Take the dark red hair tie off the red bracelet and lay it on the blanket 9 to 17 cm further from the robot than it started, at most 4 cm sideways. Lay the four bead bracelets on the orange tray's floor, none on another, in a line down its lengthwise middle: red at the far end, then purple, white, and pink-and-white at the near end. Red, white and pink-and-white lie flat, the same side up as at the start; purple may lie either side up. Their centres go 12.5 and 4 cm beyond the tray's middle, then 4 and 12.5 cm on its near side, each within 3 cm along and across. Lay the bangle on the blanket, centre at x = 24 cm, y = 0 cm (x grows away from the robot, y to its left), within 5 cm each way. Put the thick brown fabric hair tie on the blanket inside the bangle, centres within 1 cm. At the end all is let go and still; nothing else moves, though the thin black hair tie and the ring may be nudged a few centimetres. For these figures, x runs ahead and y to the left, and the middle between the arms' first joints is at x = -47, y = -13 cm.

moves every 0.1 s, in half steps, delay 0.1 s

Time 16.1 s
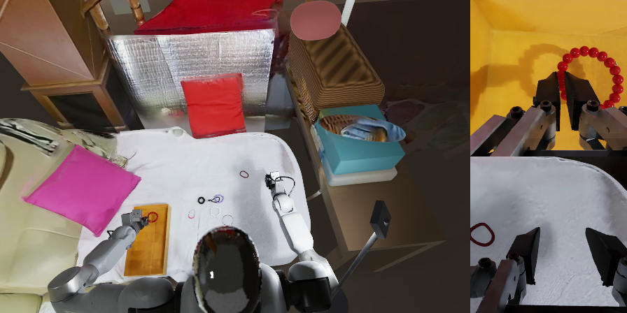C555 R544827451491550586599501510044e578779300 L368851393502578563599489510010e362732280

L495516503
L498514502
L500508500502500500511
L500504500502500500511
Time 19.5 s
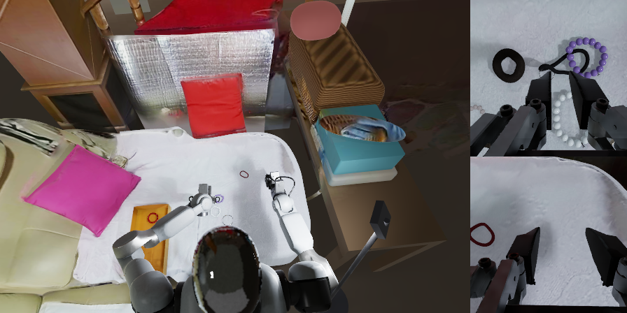C555 R544827451491550586599501510044e578779300 L463842418503588548600497499019e397756321

L558530525495502505500
L534526520495502505500e544488543
L525520518493502503500e534478541
L511512517
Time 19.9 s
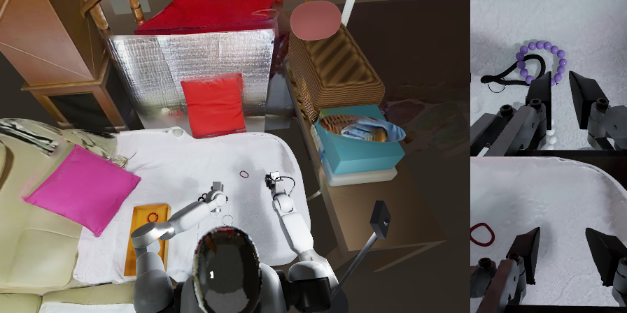C555 R544827451491550586599501510044e578779300 L474847421503590544600499497019e408757329

L508512512
L501510504
L499504504e502488511
Le498488510
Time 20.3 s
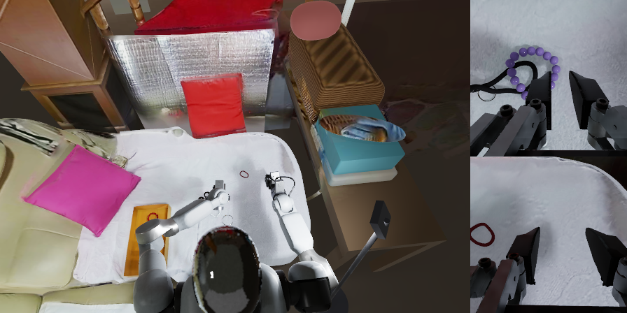C555 R544827451491550586599501510044e578779300 L475849422502590543600499497019e411755332

L495496505
L497496505
L497496503
L498496502
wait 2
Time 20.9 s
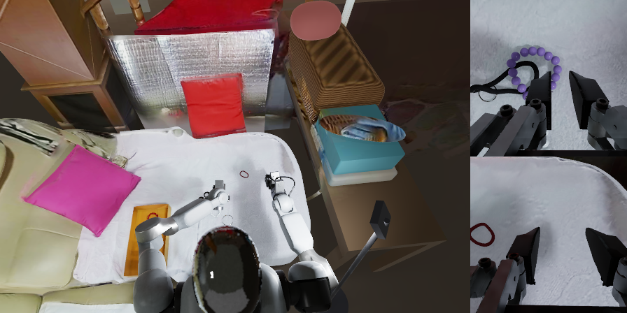C555 R544827451491550586599501510044e578779300 L475849423502590544600499497019e411754333

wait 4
L499514504
L498526508
L498530508
L497530503e515492514
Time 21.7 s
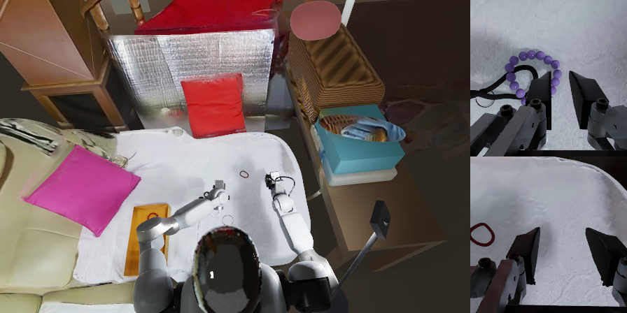C555 R544827451491550586599501510044e578779300 L475851425502590544600499497019e412754334

L498524502e511488515
L497514505
L499508506
L502510502
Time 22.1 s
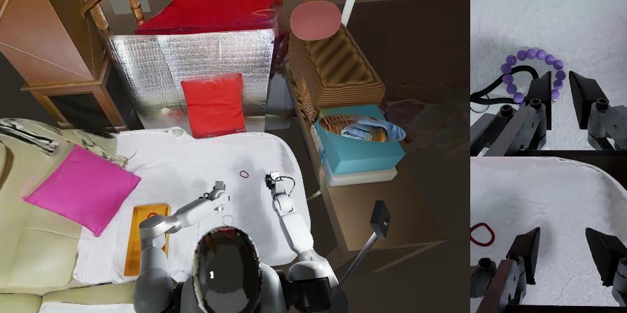C555 R544827451491550586599501510044e578779300 L475855425502590544600499497019e414753335

L500506500500500502488
L500504498500500502488
L502504498500502500492
hold
